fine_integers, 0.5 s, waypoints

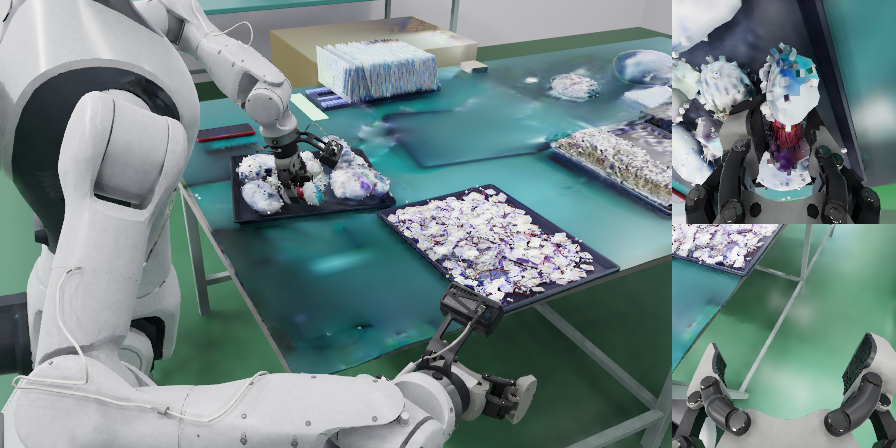R 383 -495 124, 85 39 -34, 42 -91 0, 121. L 376 203 42, 23 3 -97, -57 -81 -16, 34. Camera -28 -928 690, 35 78 -52, 91 -40 0
38346,-49492,12413,-23350,-5133,-16346,12060,37577,20348,4185,-28747,9382,-3280,3446

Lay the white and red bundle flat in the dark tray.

38374,-49585,12354,-23347,-5161,-16350,12060,37577,20348,3185,-28751,9500,-3296,4632
